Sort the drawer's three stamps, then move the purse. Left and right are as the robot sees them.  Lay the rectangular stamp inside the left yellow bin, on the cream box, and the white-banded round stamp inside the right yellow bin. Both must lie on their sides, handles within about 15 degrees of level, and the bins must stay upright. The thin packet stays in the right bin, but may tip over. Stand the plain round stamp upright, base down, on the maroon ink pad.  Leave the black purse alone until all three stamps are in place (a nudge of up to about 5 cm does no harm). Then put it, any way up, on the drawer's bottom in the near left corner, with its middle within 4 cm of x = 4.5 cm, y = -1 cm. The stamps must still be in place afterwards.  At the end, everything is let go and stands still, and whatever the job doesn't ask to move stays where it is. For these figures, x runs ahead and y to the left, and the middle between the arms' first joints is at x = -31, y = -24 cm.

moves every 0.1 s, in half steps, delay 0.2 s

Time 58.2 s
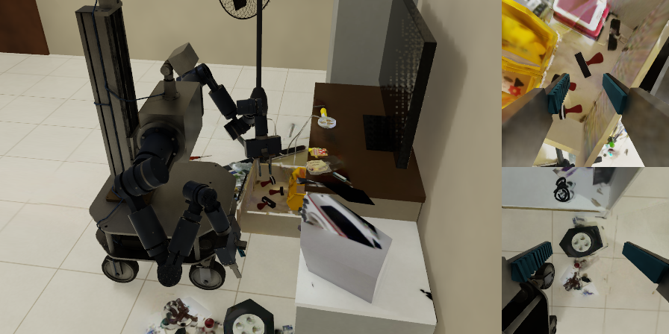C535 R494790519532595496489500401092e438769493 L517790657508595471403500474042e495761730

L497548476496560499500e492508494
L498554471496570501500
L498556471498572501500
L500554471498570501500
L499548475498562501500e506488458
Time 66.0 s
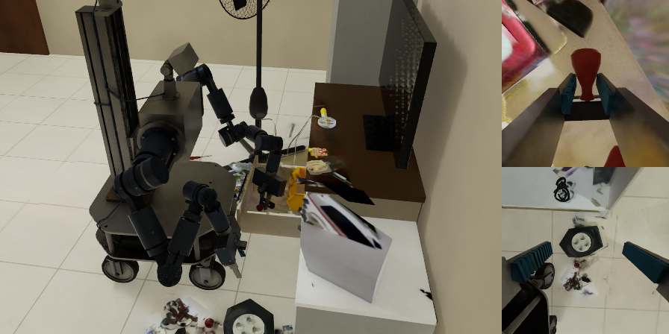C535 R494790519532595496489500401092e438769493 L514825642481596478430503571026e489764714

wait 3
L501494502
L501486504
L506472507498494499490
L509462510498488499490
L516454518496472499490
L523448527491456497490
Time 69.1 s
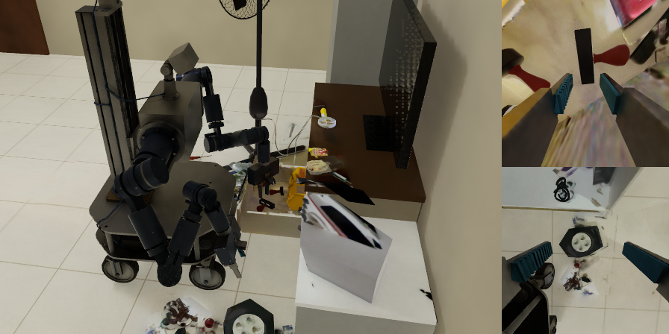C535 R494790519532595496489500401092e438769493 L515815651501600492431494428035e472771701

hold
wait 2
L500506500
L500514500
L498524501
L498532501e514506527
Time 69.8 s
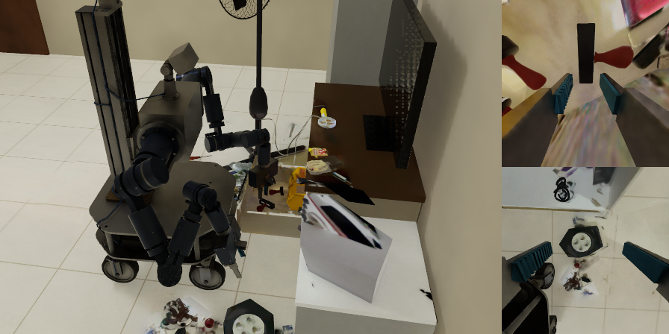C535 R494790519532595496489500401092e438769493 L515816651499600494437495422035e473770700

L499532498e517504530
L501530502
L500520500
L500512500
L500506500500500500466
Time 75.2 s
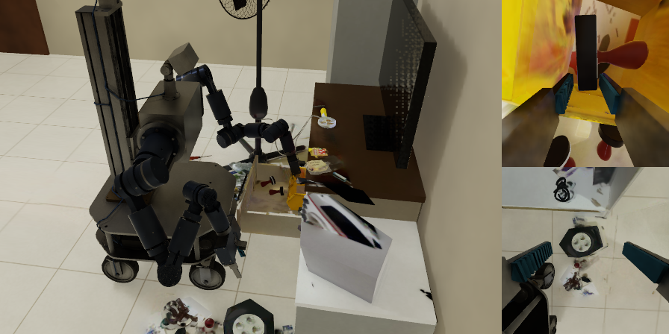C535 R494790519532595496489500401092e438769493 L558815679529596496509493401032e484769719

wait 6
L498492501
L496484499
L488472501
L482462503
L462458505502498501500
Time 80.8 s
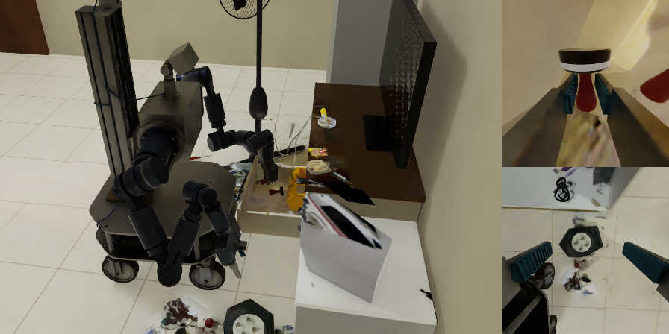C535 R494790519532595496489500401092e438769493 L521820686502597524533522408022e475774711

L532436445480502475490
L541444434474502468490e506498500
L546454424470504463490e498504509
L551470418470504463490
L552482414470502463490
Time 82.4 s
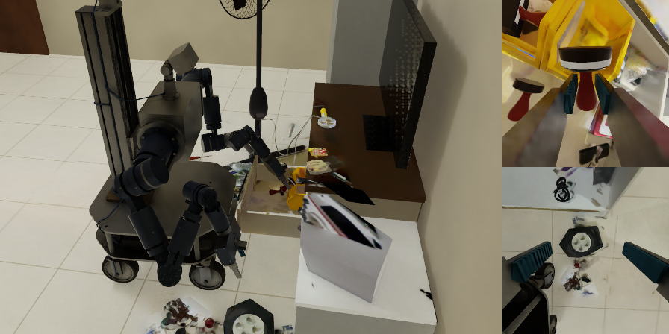C535 R494790519532595496489500401092e438769493 L544801648556580479523461411022e468778711

L538512493e507492488
L541516492e511490488
L541520492
L533524492
L524526495
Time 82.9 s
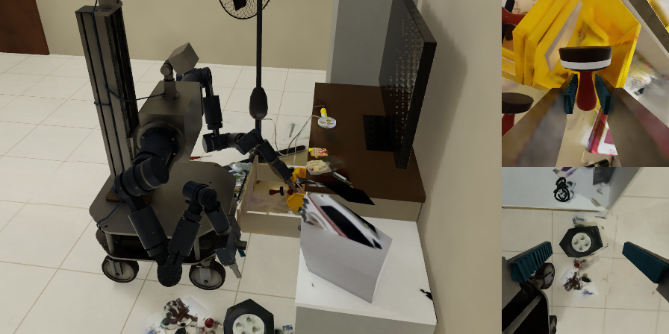C535 R494790519532595496489500401092e438769493 L552805646556580479524460411022e470776710

L516528497
L512528499
L512530499
L512530497
L510526497
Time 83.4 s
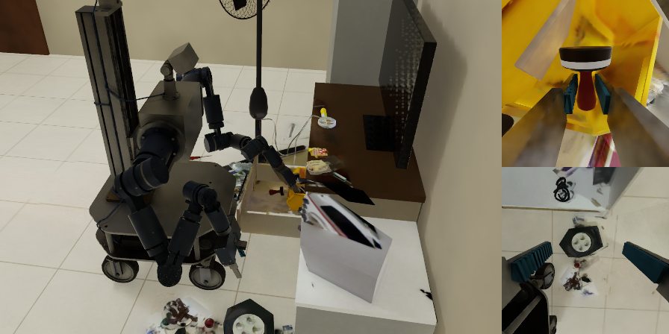C535 R494790519532595496489500401092e438769493 L557812645556580479524460411022e472775710

L508522500
L506514500e509498510
L502510499e509498510
L502506499
hold
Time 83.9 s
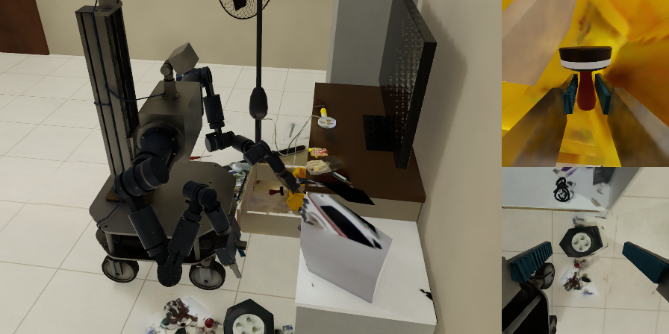C535 R494790519532595496489500401092e438769493 L560818645556580479524460412022e473775712

hold
hold
L500500500499500502515
L500500500498500501515
L500500500500500500509
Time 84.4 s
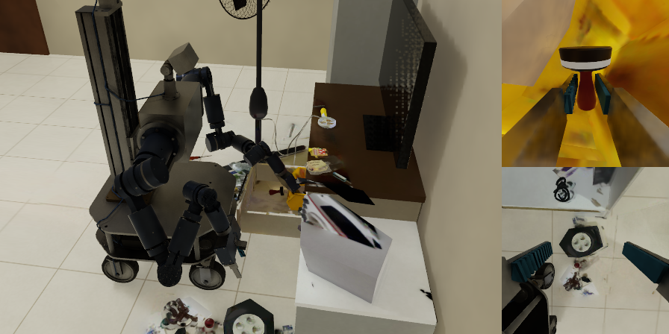C535 R494790519532595496489500401092e438769493 L560818644556580479524460412025e473775712

hold
hold
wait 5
L496492501
L494486502
L490474503
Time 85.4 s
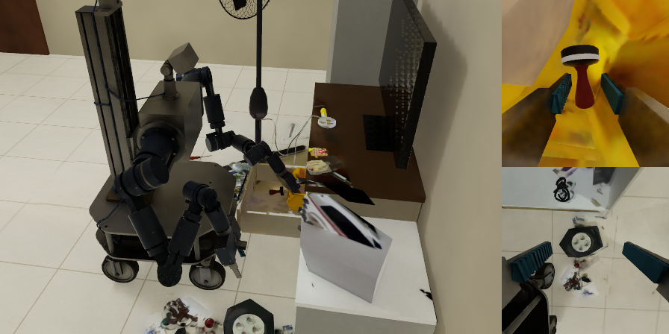C535 R494790519532595496489500401092e438769493 L560818645556580478524459412038e473775712

L484462503
L476452503
L470444505
L458454512504502499500
L447464520508506498500
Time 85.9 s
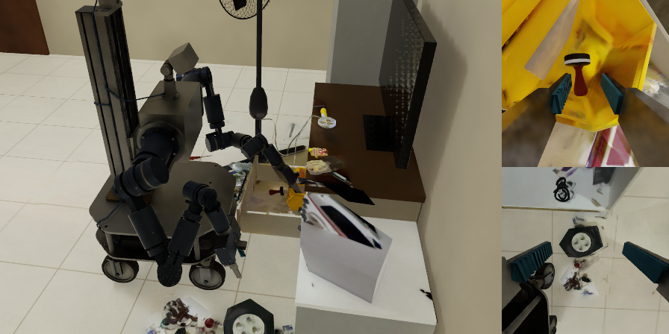C535 R494790519532595496489500401092e438769493 L556808646556580478524459412038e473775712

L437484535518514497500
L431502550529520498500
L438520560536524496500e460524518
L445536566540526494500e449528524
L454540557532520497500
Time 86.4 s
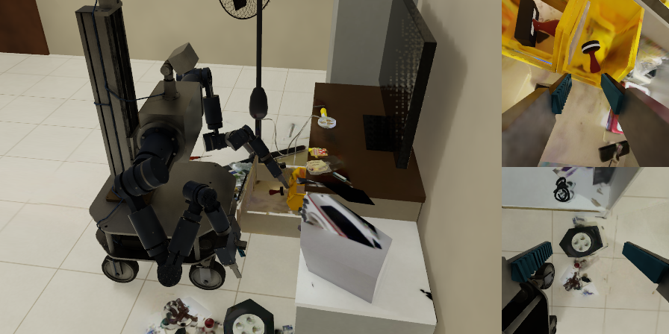C535 R494790519532595496489500401092e438769493 L540802655556582485511475404038e468778715

L466538546524516497500
L477528530516512497500e456516513
L486520517508506500500e450514492
L492510507
L498504501
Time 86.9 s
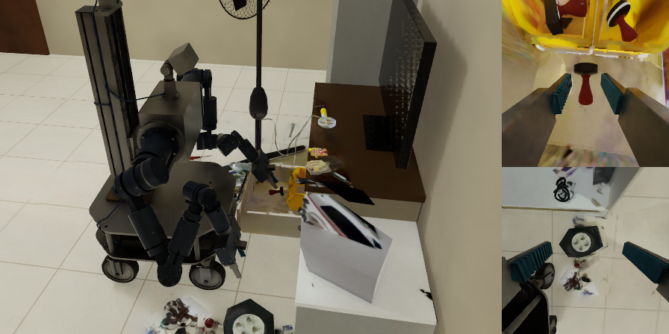C535 R494790519532595496489500401092e438769493 L530812667557582497494500400038e459784721

hold
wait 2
L502506499
L506514498
L508526498e466506489
L508534498e456508486
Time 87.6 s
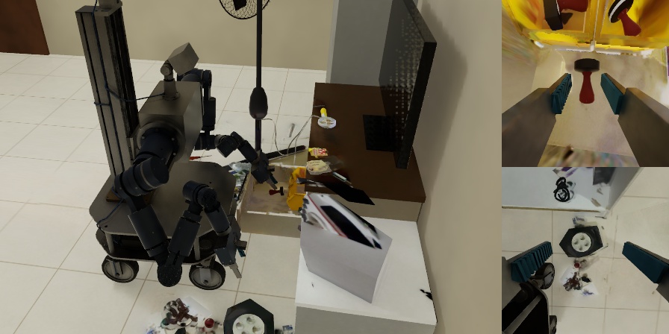C535 R494790519532595496489500401092e438769493 L530813667557582497494500400038e455784720

L506534498
L506532498
L504522499e475502493
L502514499e468502484
L500508500499500498463
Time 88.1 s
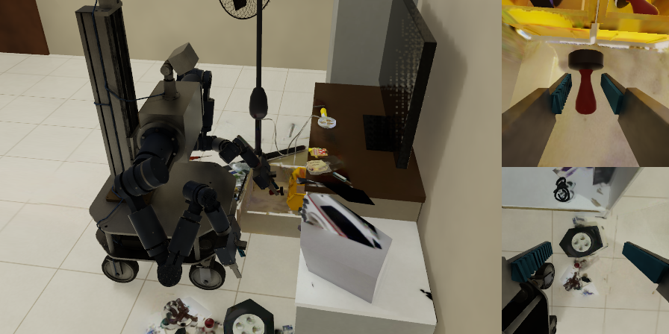C535 R494790519532595496489500401092e438769493 L532821667557582497494500400038e450785719

L500502500499502498463
L500500500500500500479
L500500500500500500479
L500500500500500500479
hold
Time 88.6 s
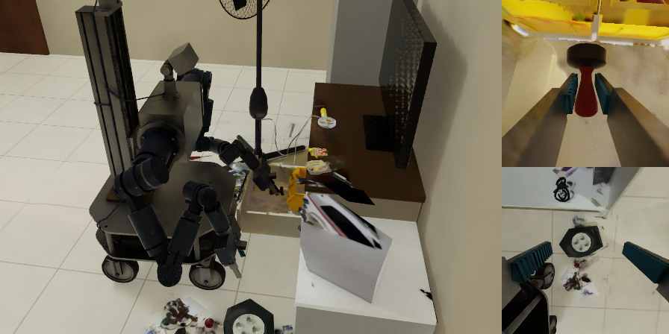C535 R494790519532595496489500401092e438769493 L533823667557582497494500400022e446786718

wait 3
L498494501
L498486501
L498472499498498501490
L495460497496498501490e486494467
L497450488482490503490e481492456
L496446478469480507490
L501446466455470511490
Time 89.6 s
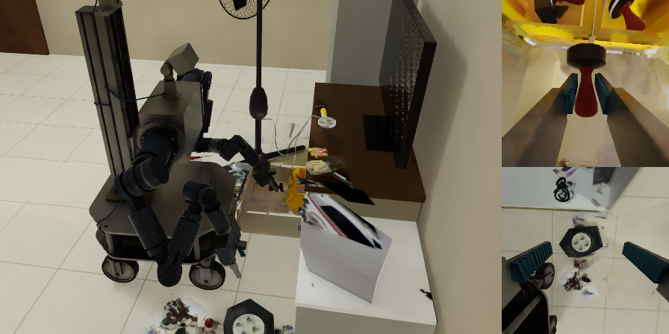C535 R494790519532595496489500401092e438769493 L532815666557582494496496400022e445785713

L506446457442464515490
L506452448435462521490e506484465
L504458444435460526490e513486473
L506464442438464529490
L503470439437468533490
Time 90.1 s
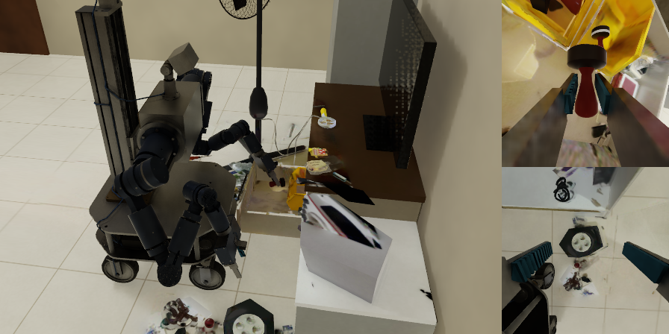C535 R494790519532595496489500401092e438769493 L532802655550581470531451418022e443781701

L502474437436468538490e505484475
L502476437437468540490e507492489
L502478437438472537490
L502482437439470539490
L502494437444470542490e489506512
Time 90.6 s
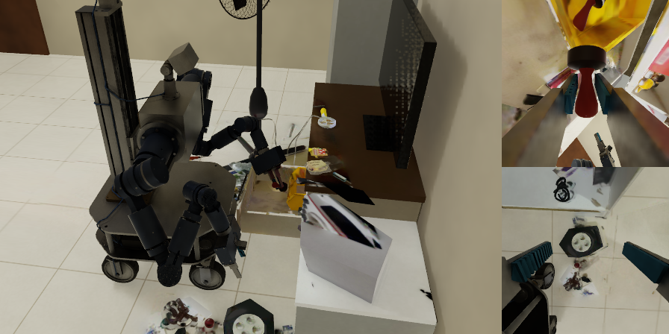C535 R494790519532595496489500401092e438769493 L533794638539568438570434472022e443776693

L503506439450472542490e488510516
L501524441457472546490
L501536441460474547490
L503534447466478541490e497504509
L503534455473480537490e503506512
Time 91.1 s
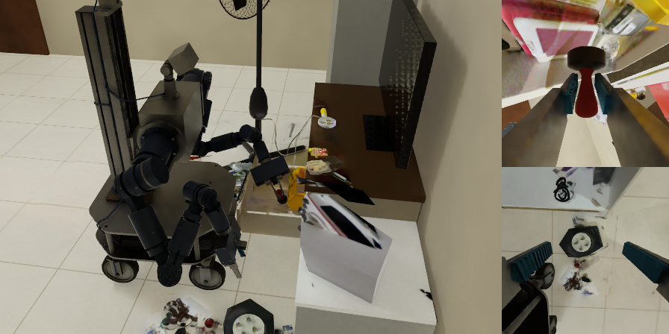C535 R494790519532595496489500401092e438769493 L534796622536547420592469523022e439776692

L501526468483488526490
L501514481488492516490
L502504491494496508490e504508513
Le506510519
hold
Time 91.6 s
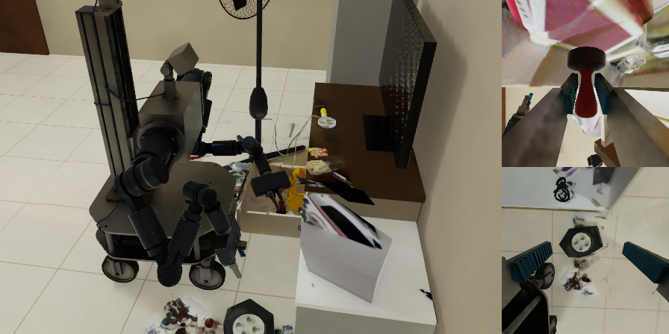C535 R494790519532595496489500401092e438769493 L534803613535541416592500539022e439776693

hold
hold
hold
hold
L500502500
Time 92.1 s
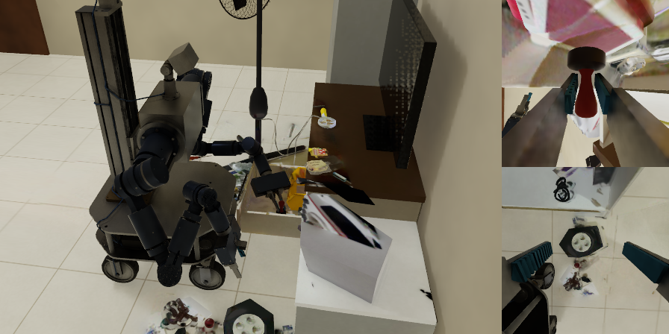C535 R494790519532595496489500401092e438769493 L534804613535541416592501539022e440777695

L500504500
L501510498e510518535
L501514498e516522545
L500518500
L502518499
L502518499e515514535
L502516499e519516544
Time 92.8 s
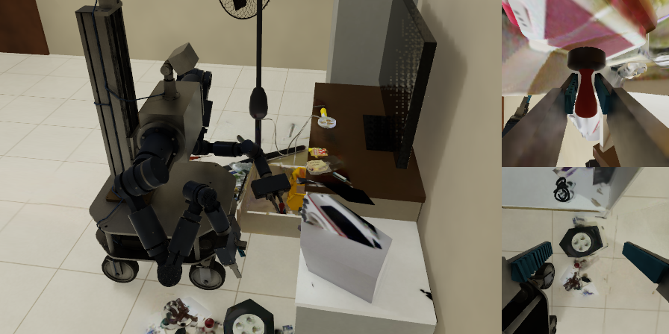C535 R494790519532595496489500401092e438769493 L535806612535541416592501539022e442780701

L500512500
L500506500
Le510506520
Le510506518
hold
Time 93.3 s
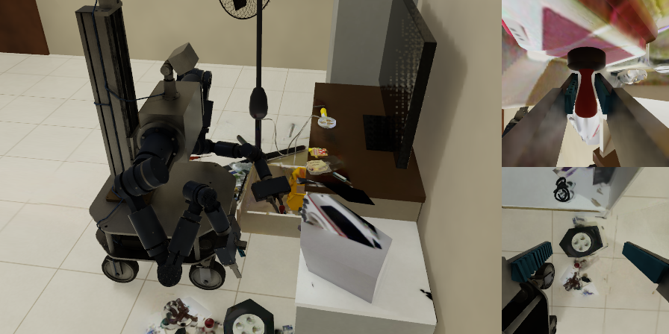C535 R494790519532595496489500401092e438769493 L535809612535541416592501539022e444782706

hold
hold
hold
L500500500502500499532
L500500500502500499532
